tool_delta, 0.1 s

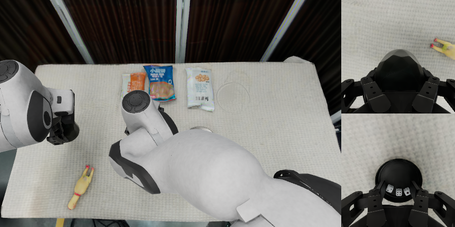R -78 853 262, 0 100 0, 96 0 -27, 43. L -335 745 272, 0 100 -1, 15 -1 -99, 68. Camera 883, 1 92 40, 100 -1 0

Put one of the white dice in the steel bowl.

R497501500500499500499 L500500500500500500485
